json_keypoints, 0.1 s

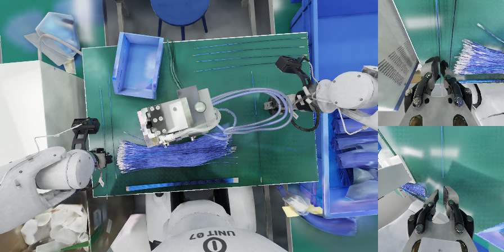R 354 -222 53, 0 50 -86, 0 -86 -50, 11. L 233 305 20, 0 0 -100, -2 -100 0, 1. Camera 310 25 750, 0 0 -100, -8 -100 0
{"right": {"points": [353.6, -282.5, 156.8, 353.7, -208.6, 61.0, 353.6, -235.6, 45.2]}, "left": {"points": [233.2, 304.5, 139.9, 233.1, 294.4, 19.9, 233.6, 315.1, 19.9]}}

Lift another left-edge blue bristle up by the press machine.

{"right": {"points": [353.4, -282.5, 156.8, 353.6, -208.3, 61.2, 353.5, -236.0, 45.0]}, "left": {"points": [233.0, 300.5, 147.8, 232.9, 290.8, 27.7, 233.4, 310.8, 27.8]}}
